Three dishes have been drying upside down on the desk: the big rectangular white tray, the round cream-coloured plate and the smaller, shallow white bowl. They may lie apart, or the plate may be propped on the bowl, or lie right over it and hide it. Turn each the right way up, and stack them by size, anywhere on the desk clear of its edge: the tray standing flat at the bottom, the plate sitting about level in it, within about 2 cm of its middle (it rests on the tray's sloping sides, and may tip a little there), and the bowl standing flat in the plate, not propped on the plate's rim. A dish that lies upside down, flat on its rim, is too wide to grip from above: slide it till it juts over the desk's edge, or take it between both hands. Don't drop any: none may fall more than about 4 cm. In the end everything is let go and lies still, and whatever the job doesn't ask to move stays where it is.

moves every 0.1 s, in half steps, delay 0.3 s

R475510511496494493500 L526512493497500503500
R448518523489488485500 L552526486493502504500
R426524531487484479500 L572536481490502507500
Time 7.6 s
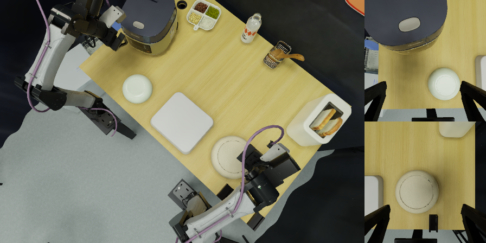C578 R574699259530589535575500434090 L440697379533587536574500433090

R445508520491492481500 L554532492491496505500
R460508512491498478500 L554530494494492505500
R463514512489498475500 L557528492496490504500
R447524518484492474500 L570534488494492505500
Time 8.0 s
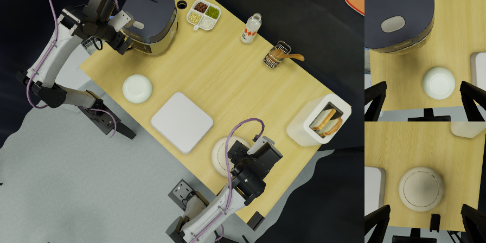C578 R565703263530589534582494444090 L448701376532590531571499429090

R463514509490496477500 L554528492496492504500
R470512505491500475500 L553528493497490503500
R467514505493498474500 L559526490497490503500
R451520512490492471500 L570532485497492505500
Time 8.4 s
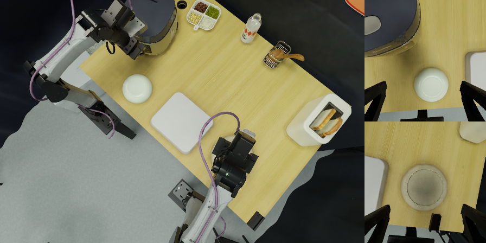C578 R555707268535589530586482453090 L458706372528592527570499429090

R467512505494498476500 L557526489497494503500
R470512503496498474500 L557520492500492500500
R466516504497498473500 L560514489501492499500
R450526507495490470500 L573522483501492501500
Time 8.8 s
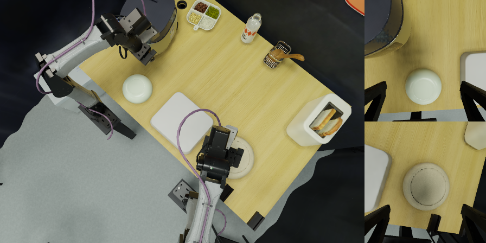C578 R546711270541587528588471462090 L467713369523594523571500429090

R467518505497496476500 L560518486500494500500
R471520504499498474493 L557520486500492500500
R464524505500496473493 L557520486500490500500
R446532506497488470500 L572526481501492501500
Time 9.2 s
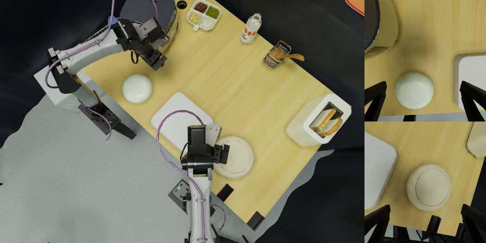C578 R537715272547583529587460472090 L476718365521596521571500429090

R463522504499494474500 L558522483501494501500
R467522502501494475500 L556526482501494501500
R465524500504492472500 L556526482500492500500
R449534500502486469500 L569530478500492500500
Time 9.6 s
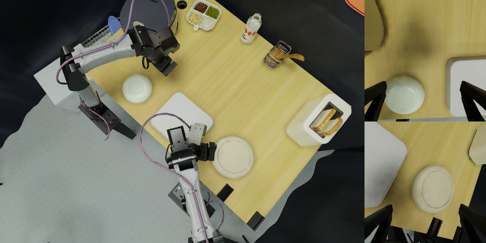C578 R528721274552579531585451481084 L485724361518596520571501430090

R466524501503492473500 L555526480500494500500
R469520501506492473495 L554528479501494501500
R465520500506490471495 L555528477501492501500
R450530499503484468500 L565536474501492501500
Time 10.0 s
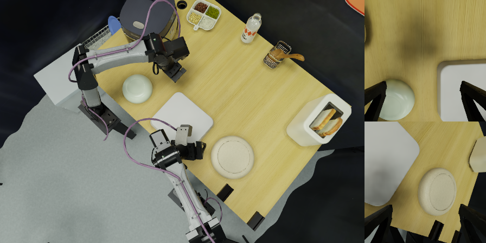C578 R518727274557574534581442491084 L494730357516597518572501431090

R469522498503490473500 L549530477501494501500
R475518496504490472500 L547534477501494501500
R470516497506488471500 L552534477501492501500
R456526496505482466500 L565540471500494500500
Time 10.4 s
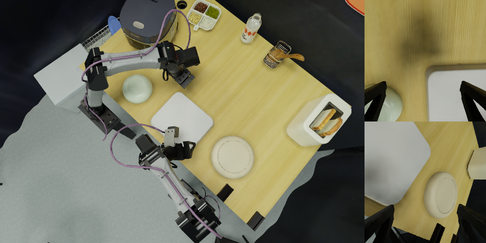C578 R509733275562569539575434498080 L503736352514597517573502431090

R472516496503486470500 L550534474
R475512499506486471495 L543540473
R470510500507484469495 L547538471501494501500
R457518501505480466500 L560544468500494500500
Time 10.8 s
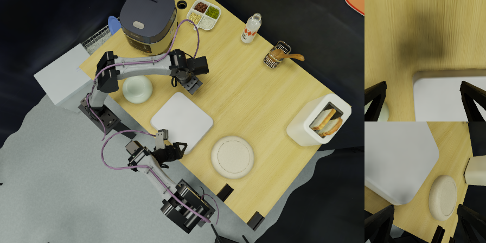C578 R502740274565562543567426505080 L511742347513598516573502432090

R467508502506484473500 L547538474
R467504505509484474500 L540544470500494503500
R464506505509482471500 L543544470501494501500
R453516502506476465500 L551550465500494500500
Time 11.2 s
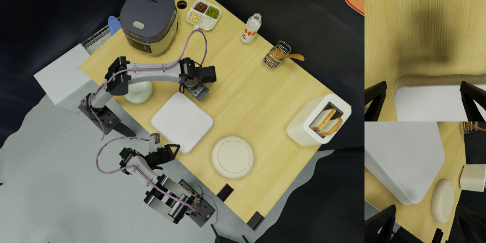C578 R496746273569555548558419511075 L519749342513598516573501432090

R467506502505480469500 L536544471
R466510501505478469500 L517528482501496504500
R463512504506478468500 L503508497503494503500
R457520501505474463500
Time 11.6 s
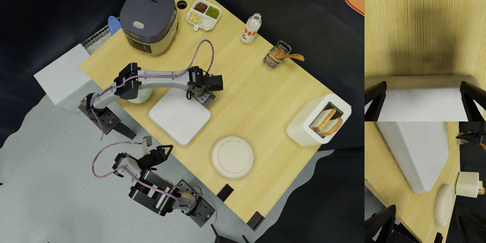C578 R489752273569548554548414515075 L526756337513598515574501433090

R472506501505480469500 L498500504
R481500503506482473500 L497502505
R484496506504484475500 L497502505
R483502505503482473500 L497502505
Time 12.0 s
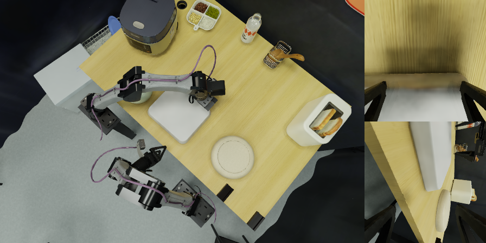C578 R482759272569540560537409518075 L528758334513598515574500433090

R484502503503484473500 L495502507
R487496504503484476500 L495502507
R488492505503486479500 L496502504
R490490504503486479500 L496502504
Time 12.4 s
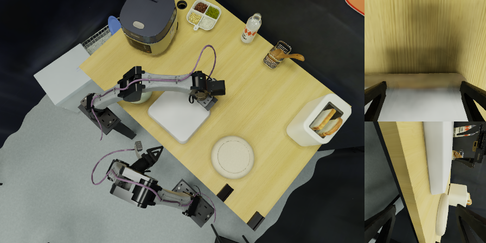C578 R479763272568536564531407519075 L528758334513598515575500433090

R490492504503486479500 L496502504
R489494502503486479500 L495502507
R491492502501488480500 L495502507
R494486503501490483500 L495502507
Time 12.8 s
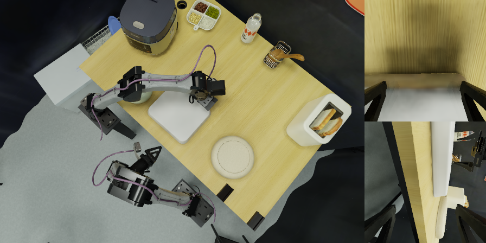C578 R478765272567533567526406520075 L528758335513598515575500434090

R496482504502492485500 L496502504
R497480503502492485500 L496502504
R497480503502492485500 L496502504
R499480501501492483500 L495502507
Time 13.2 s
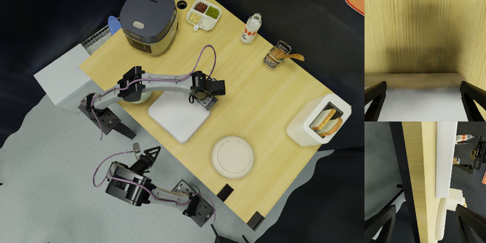C578 R477767272566531568524405520075 L528758335513598515575500434090

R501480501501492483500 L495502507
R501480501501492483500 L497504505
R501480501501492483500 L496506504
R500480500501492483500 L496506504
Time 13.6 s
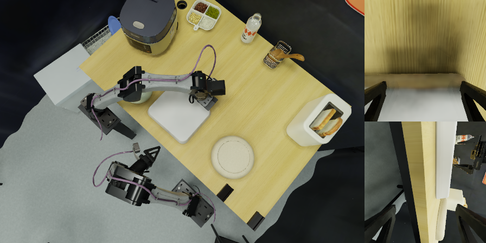C578 R477767273566531568524405520075 L528758335513598515575500434090

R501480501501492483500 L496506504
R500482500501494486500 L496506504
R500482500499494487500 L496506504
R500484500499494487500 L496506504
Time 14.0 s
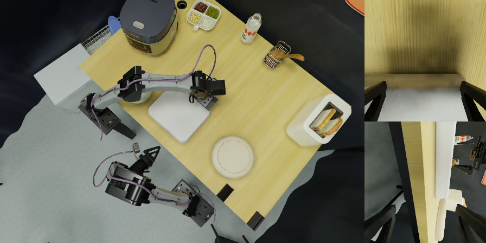C578 R477767273566530569523405519075 L528758335514598515575500434090

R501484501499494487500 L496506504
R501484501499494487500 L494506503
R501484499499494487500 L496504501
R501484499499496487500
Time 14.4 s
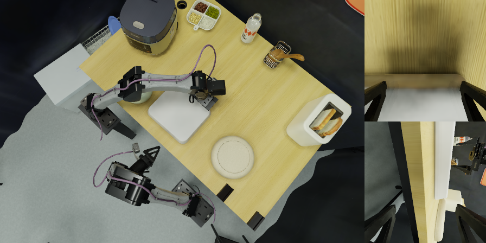C578 R476767273566530569523405519075 L528758335513598516575500434090

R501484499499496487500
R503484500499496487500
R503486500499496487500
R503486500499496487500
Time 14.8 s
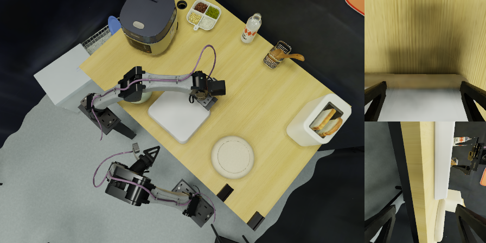C578 R476767273566529570523404519075 L528758335512598516575502434090

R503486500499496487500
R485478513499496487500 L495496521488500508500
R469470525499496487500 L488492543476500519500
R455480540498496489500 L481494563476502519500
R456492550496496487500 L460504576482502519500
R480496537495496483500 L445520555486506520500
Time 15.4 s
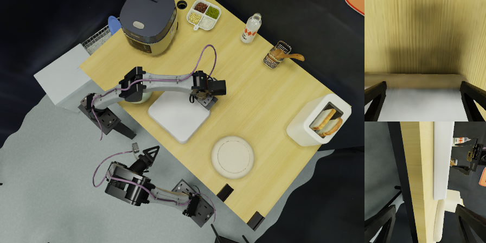C578 R475766274566529570522404519075 L529758336511598515576501435090

R499494520495498483500 L461526532489508512500
R510488505494496484500 L474552504491510508500
R508488503495496486500 L484570485493510501500
R507490502496498487500 L485542468495508494500
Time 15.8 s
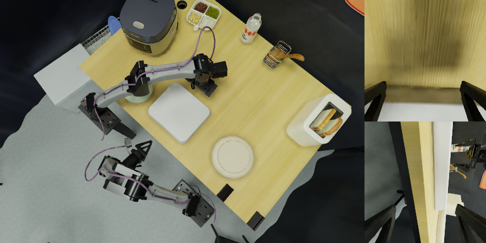C578 R467766280565529571524404518075 L526758350505599510578502438090

R507490502496498487500 L491500457498506483500
R507490502495498488500 L484492447498506486500
R505490503496498490500 L479490441496506490500
R505490503496498490500 L472490433496504493500
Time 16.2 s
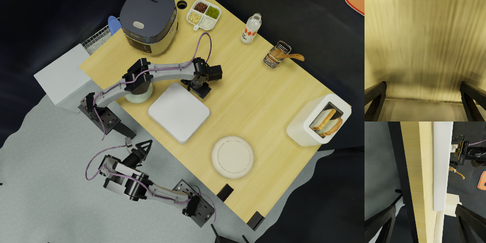C578 R467766280565528571522404518075 L519770349498600507577506436089

R505490503496498490500 L459490424496502496500
R505490503496498490500 L449490419495502497500
R505490503498498491500 L452490422495502497500
R505490503498498491500 L461490436495502497500
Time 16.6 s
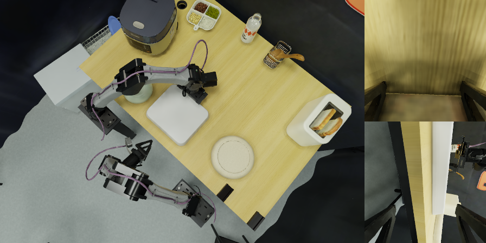C578 R467766280565528570521404519075 L515770343502600508576504435089

R505490503498498491500 L474490456495500497500
R505490503498498491500 L478490463495500497500
R505490503498498491500 L476490465493500498500
R504490502498498491500 L472490463493500498500
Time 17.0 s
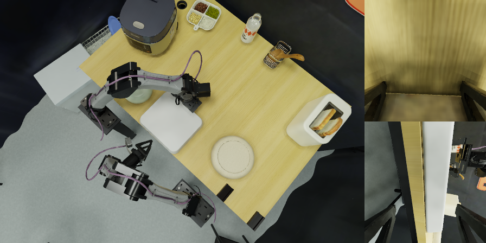C578 R467766280565528570521404519075 L509770333502600509575504434089

R503492500498498491500 L471488462494502500500
R503494500 L472490463493502501500
L474488465493502501500
L475488466493502501500
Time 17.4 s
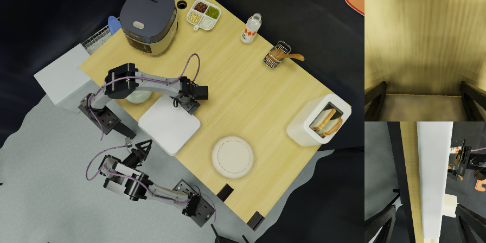C578 R468765280565527571519404520075 L507770331503600509575504434089

L473488467493502501500
L476488470493502501500
L480490475494502500500
L481490479494502500500
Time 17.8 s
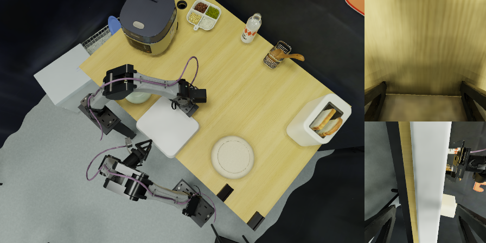C578 R468765280565526571517404520075 L505770328503600509575504434089

L484488482494502500500
L484488482493502501500
L484488482493502501500
L484488482493502501500
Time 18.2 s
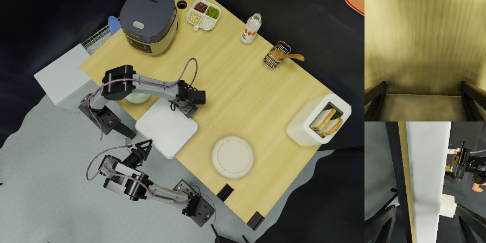C578 R468765280565526571516403520075 L505770327503600509575504434089

L484488482493502501500
L484488482493502501500
L484488482493502501500
L484488482493502501500
L484488482493502501500
L485488484494502500500
L491490487
L496492493
L499496499
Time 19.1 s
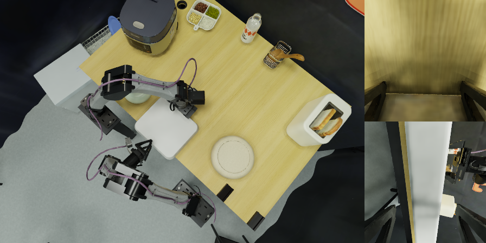C578 R468765280565526571516403520075 L504769326503600508575503434089

L499496499
L499496499
L499496499
L500496500
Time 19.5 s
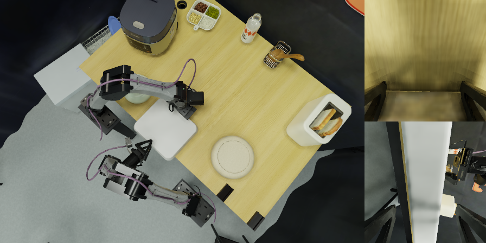C578 R468765280565526571516403520075 L503769325503600507575503434089

L499496499
L500496500
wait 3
R504500504 L502478523
R509500510 L503458545501500499500
R513500515 L505440565
R511502512 L511446560503502495500
R511500512 L501448567506502492500
R509498513 L484452566509504492500
R512496516503500506500 L472450576510504493500
R509494513504500507500 L477464567510502496500
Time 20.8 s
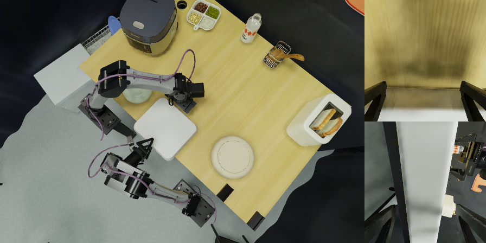C578 R470765282566525570515403521075 L502763331502600505576502435089

R501474510505500509491 L470466565511502498500
R493454507505498512491 L458468561513504499500
R490436507506498513495 L444462566516502499500
R493442504507498510500 L458464561514502498500
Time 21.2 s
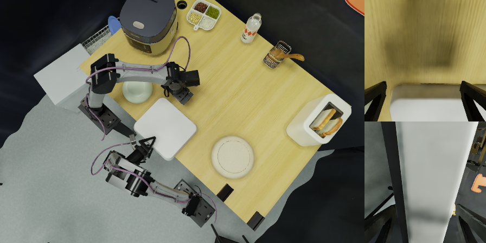C578 R472767284567525570513403522073 L498755339506600507576500435089

R498434507505498509488 L457462557516500497500
R505426509505498506488 L451464550516502499500
R508406515507498507493 L435462550516500499500
R508414512505498506500 L452466546516500499500
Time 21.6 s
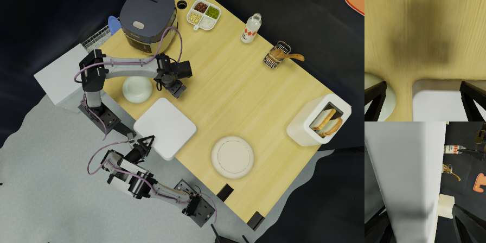C578 R471761285566527570518404520064 L491750345507599509576501435089

R513416518507498505492 L449464545516500499500
R516416524505496503492 L445464544516500499500
R521408529507496505495 L432462547514498501500
R517420525508496503500 L447466542514498501500
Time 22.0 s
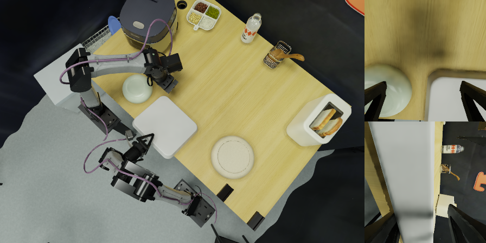C578 R471752287565529570522404519054 L482744349508599513577502436089

R518422529508496503492 L450466543514498501500
R520426531508494500492 L441470542515500502500
R526418538508496500495 L428466549515498502500
R521426532511496503500 L444468542514500501500
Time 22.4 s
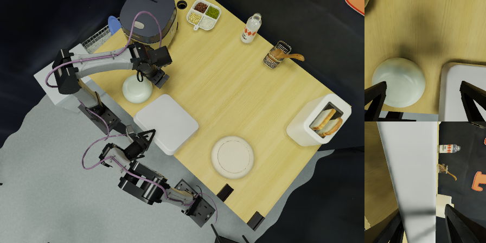C578 R474743290565530570524405519047 L472738353509598516578504438089

R522430534510496502494 L447468542516500499500
R522434537510494502494 L442472544515500502500
R529428541511494503500 L428470549515498502500
R524434535514496504500 L444474542515500502500
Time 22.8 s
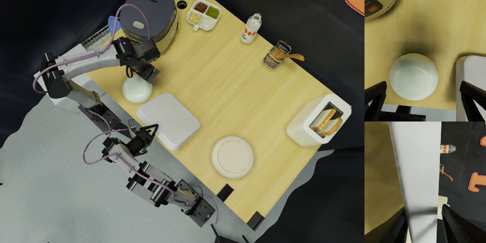C578 R478735295566530569523405519040 L463732357510597520579505439089

R519438536514496504500 L444472539515500502500
R516446536513496502500 L438472539517502504500
R523444538514496504500 L425466543518498502500
R520446531515498505500 L443472535517500504500
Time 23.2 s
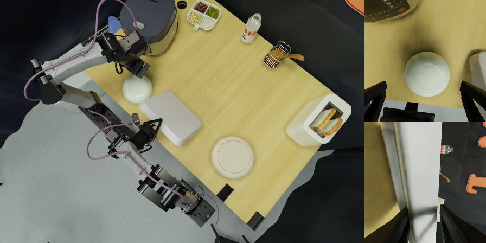C578 R483728300565530569522405520036 L453728361511596524581506441089

R522442537515498505493 L470484527512502505500
R525442542515496505493 L492498521508504506500
R536442549515496505487 L497502521505502506500
R541438555517498507490 L499502523507500505500
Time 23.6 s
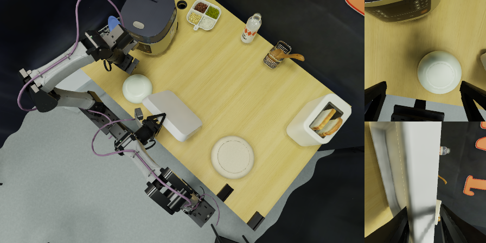C578 R487724304565529570521404521034 L443723364512595530582508443089

R539444559515496505483 L499502523507500505500
R535452557511494503485 L500502524507500505500
R530460554510492505478 L500502524505498503500
R523464549507490507480 L500502524505498503500
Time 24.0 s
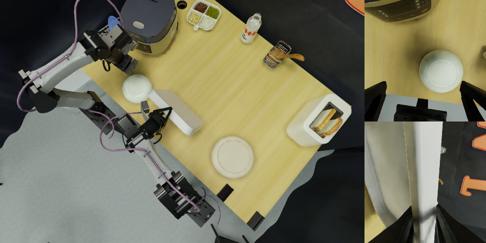C578 R494719311567527570519404519024 L443722364512595530581508442089

R513472542505488509482 L500502524505498503500
R496480528505486509485 L502502523505498503500
R497480524507488507485 L502502523505498503500
R502480523508490509485 L502502523505498503500
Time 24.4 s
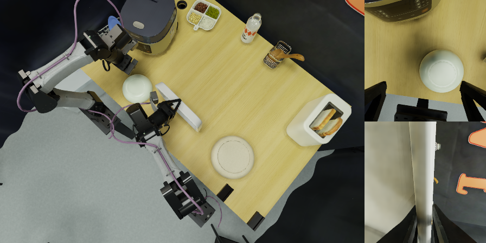C578 R503715318569524568517403517016 L442722364511595530581509442089

R507482523509492510490 L502502523505498503500
R509480522511494509490 L502502523505498503500
R507480520510494508490 L502500520507500502500
R508480517511496506490 L503498516506500500500
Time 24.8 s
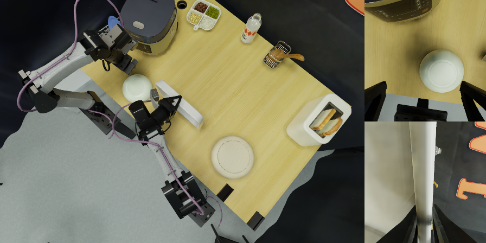C578 R504715321567526570516403520016 L442722364511595530581509442089

R509478519511496506490 L505496512
R505478514511496506490 L505496509
R502478511511496506490 L504496507
R498480510512498505490 L504496507
